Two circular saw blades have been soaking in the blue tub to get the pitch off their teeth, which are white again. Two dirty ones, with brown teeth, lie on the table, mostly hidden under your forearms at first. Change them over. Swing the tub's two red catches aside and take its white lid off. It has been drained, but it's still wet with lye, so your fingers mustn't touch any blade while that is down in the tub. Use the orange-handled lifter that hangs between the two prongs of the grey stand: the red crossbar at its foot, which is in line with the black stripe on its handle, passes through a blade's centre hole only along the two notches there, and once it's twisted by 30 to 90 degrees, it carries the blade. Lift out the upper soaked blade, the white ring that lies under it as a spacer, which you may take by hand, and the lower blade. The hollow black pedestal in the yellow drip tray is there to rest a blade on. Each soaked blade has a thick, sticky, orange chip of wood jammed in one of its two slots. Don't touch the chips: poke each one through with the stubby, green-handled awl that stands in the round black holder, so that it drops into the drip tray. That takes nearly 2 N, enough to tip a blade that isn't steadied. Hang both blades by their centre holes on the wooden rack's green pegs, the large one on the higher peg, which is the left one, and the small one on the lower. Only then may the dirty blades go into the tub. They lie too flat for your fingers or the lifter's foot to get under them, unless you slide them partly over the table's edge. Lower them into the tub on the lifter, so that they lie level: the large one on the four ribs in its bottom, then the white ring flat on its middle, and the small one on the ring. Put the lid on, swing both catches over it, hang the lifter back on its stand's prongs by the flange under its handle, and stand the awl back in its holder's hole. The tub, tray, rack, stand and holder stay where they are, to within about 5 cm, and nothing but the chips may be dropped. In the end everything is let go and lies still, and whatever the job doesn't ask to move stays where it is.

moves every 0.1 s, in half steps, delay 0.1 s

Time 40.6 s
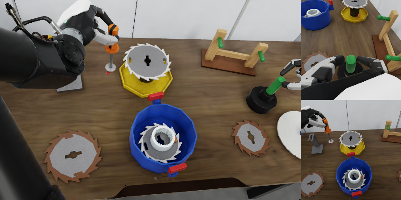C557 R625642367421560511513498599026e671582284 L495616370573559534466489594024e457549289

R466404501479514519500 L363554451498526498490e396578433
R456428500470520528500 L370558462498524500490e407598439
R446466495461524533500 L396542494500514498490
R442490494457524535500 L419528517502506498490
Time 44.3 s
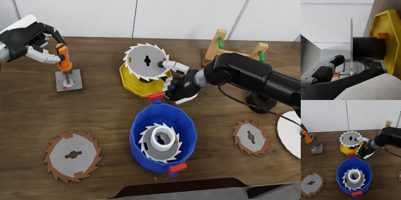C557 R532659380415500553499600499018e613610323 L464628361581558510494491599024e428584269

R500498500500498500492 L484500526
Re501524492 L487502537
Re501530490 L490502543e520538531
L490502545e522542533
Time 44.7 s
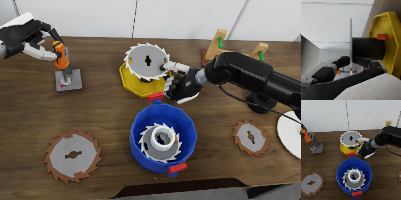C557 R533659380415501552500600499003e613611322 L461630365581558510494491599024e430587272

R496500497 L489506537
L491518525
L497522510
Re499520494 L499522504
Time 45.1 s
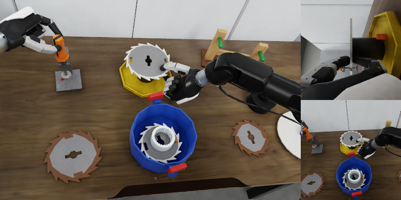C557 R532659380415500552499600499003e614613321 L459631371581557511493491599024e433592277

Re499518494 L500512502e502524498
L500504502e500518498
hold
hold
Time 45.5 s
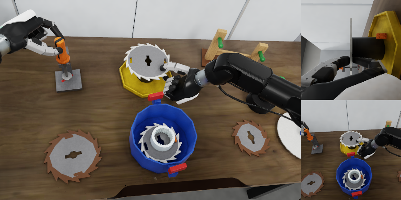C557 R532660380415500552499600499003e613615321 L460633372581557510494490599024e434596277

hold
hold
hold
hold
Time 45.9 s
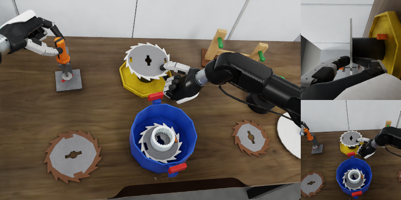C557 R532659380415500552499600499003e613615321 L460633372581557511494490599024e434596277

hold
R500484500 L498500500502500500531
R500470500 L500500500502500500531
R508450503506496497500 L500500500500500500520
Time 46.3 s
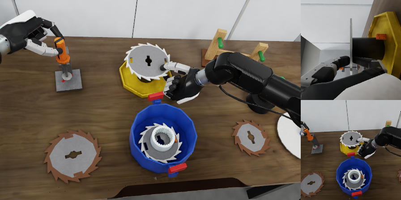C557 R532659379415501552500600498003e614614321 L460634372581557511494490599033e434596277

R515432506511492493500 L500500500500500500506
R545434514527482479500 L500474500
R563444515539472469500 L500450500e491486491
R577462514543466463500 L502440500500498500500e488482486
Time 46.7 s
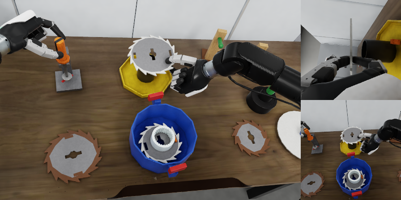C557 R537649380410504544509599511003e618607322 L460633372581557510494491599043e433595277

R579470515543464463500 L502438502502496498500
R581472515546464460500 L500466498500478500500
R587472516546464456500 L500482498500458500500
R583472513544464460500e530418486 L503494492500446500500
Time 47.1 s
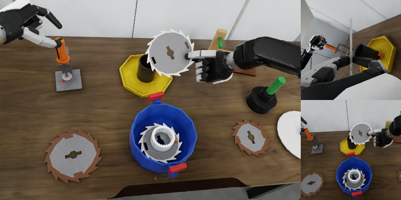C557 R552645383404518524527585545003e626589322 L459623373580557521481490598043e431591274

R579474513544464462500 L508504487496440501500
R581476513543466463500 L512508485496438501500
R579478513543468465500 L516504488498440502500
R577478510541466465500e527448479 L511498493497440508500
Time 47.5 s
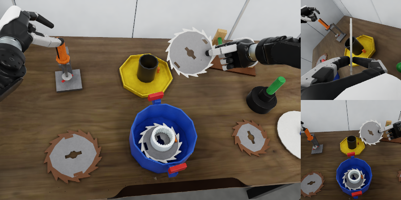C557 R565642385408538509532561573003e631579320 L457624373567554551443493582043e428587270

R575478510541466465500e521446479 L510492499497440510500e557448572
R578480517544466462500 L518496504499454508500
R582484523543466463500 L525500507501468506500
R565500529532476474500 L511492506503484508500e612386570
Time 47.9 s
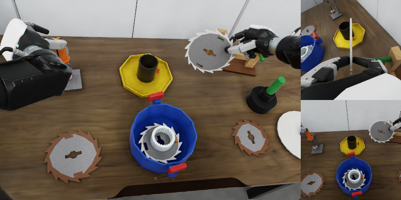C557 R581638389421562501519523595003e636571316 L457627371540557572413497550043e439573283

R553512540521486483500 L495480505505490511500
R531512526511494491500 L493476505505496511500
R513510510 L495486503503498505500e529472512
R500506498 Le523480509
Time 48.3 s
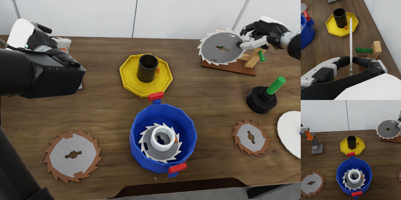C557 R591638394429570503512508599003e638572315 L458625372533557575410494544043e450561290

L504496501
L504496501
L504500501
hold
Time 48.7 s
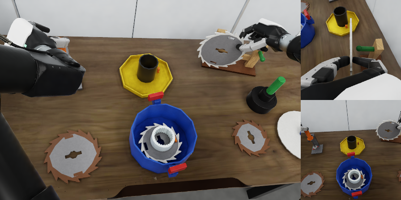C557 R591639394428570503512509599003e638573315 L457625372532557576410492544043e453560291

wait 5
R499498508 L504518503
R498494514 L507534505
R499496510 L506546503
R501498506 L498552500e521526523
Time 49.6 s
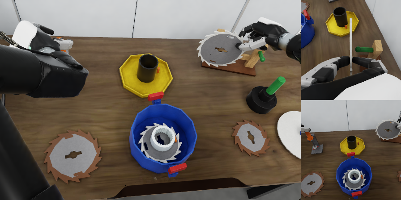C557 R590639395429570503512508599003e637573316 L459628372534557575411494545043e454561293

R502500512 L494534499e522510519
R501504522 L494516499
R502506529
R502508529 L498498502
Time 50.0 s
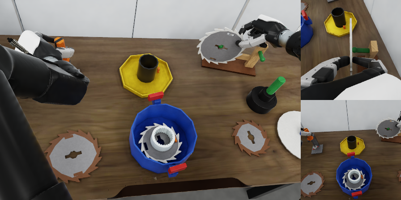C557 R590639397429570503511508599003e636574317 L459634372533557575411493544043e457564296

R502506529
R504508529
R503512525
R503512521
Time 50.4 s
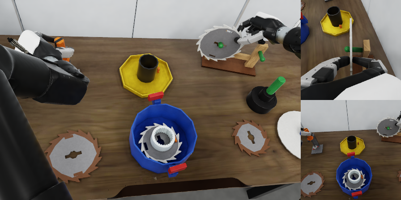C557 R591640402429570502511508599003e633578319 L459634372533557575411493544043e457564296

R503510510 Le508494503
R501506504 Le508494503
hold
hold
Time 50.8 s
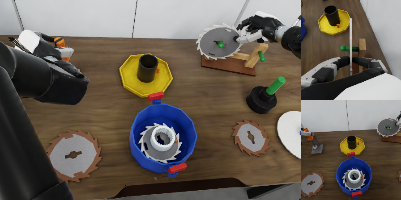C557 R591641405429570503511508599003e631580320 L459634372532557575411493544043e457563296

hold
hold
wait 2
R500500500498500500533 L500500500500500500460
R500500500498500500533 L500500500500500500460
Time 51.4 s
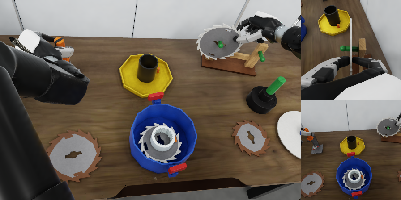C557 R591642405429570502511508599006e631581320 L459634372533557575411493544034e458563296

R500500500500500500520 L500500500500500500479
R500502498500500500506 L500500500500500500481
L500498500500500500481
L500500500500500500481
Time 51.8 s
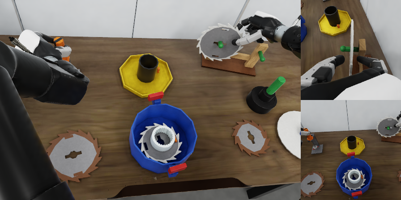C557 R591641405429570502511508599026e630581320 L459634372533557575411493544024e458563296

hold
hold
hold
R516484500
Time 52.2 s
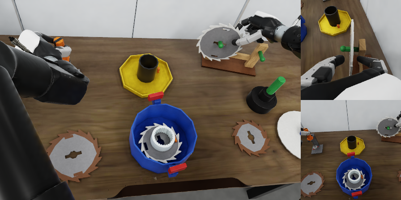C557 R591641405429570502511508599026e631580320 L459634372533557575411493544024e458563296

R533468498
R544456500
R550452503
R544452490502494498500
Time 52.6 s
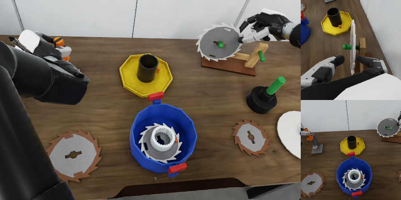C557 R595637404428569501511510599026e634577318 L459634372533557575411493544024e458563296

R539450479505490495500
R511466451509478491500
R476482422512464489500
R441506397510454487500
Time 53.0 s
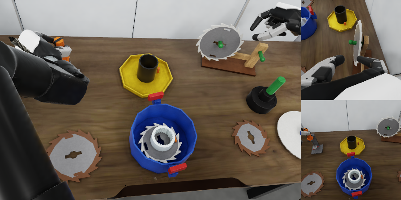C557 R601629398432573498501504600026e640571314 L459634372533557575411493544024e458563296

R421520386510450485500
R409526381512448485500e525492481
R407528382512448487500e520502487
R406526386512450489500
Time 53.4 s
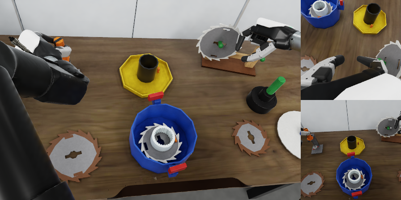C557 R588633380444581484470498595026e644567310 L459634372533557575411493544024e458563296

R413534385510452485500
R411536383510450485500
R407534382510448485500
R405532384512448485500
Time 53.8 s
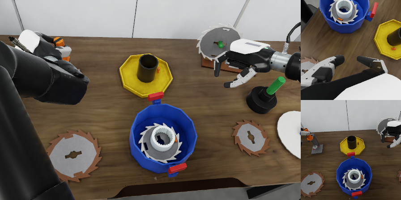C557 R570640356460588474437494577026e642566311 L459634372533557575411493544024e458563296

R409534385512450484500e452506530
R412538387510452483500e443514535
R414540391510452485500
R425558401508458487500
